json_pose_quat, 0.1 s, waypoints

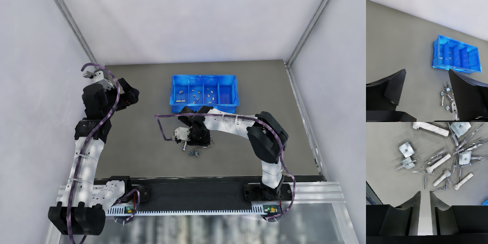R 219 -45 53, -1 8 -100, 100 4 -1, 17. L 332 267 300, 92 -14 -37, 2 -92 39, 84. Camera -149 21 952, 47 3 -88, -1 -100 -4
{"right": {"position": [0.219, -0.045, 0.053], "rotation": [0.030, -0.692, -0.721, -0.024], "gripper": 0.017}, "left": {"position": [0.332, 0.267, 0.300], "rotation": [0.163, 0.819, 0.119, 0.537], "gripper": 0.084}}

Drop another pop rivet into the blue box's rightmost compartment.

{"right": {"position": [0.217, -0.048, 0.024], "rotation": [0.028, -0.705, -0.709, -0.021], "gripper": 0.019}, "left": {"position": [0.333, 0.267, 0.301]}}
